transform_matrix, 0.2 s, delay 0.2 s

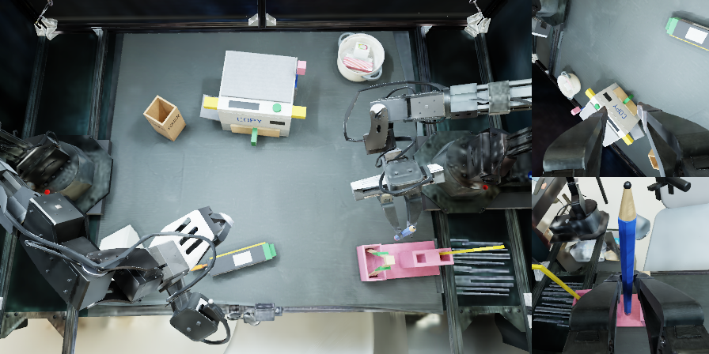R -166 -253 235, -90 -23 -36, -16 96 -22, 10. L -167 64 325, 30 -54 -79, -45 65 -61, 29. Camera -236 -4 906, 25 0 -97, -1 -100 0
right matrix: -0.402 -0.157 -0.902 -0.166 0.143 0.962 -0.231 -0.253 0.905 -0.222 -0.364 0.235; gripper: 0.010
left matrix: -0.843 -0.447 0.300 -0.167 -0.537 0.649 -0.539 0.064 0.047 -0.615 -0.787 0.325; gripper: 0.029

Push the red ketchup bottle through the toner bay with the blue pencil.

right matrix: -0.394 -0.068 -0.917 -0.133 0.320 0.925 -0.206 -0.190 0.862 -0.374 -0.343 0.244; gripper: 0.000
left matrix: -0.843 -0.448 0.299 -0.167 -0.536 0.649 -0.540 0.064 0.048 -0.615 -0.787 0.325
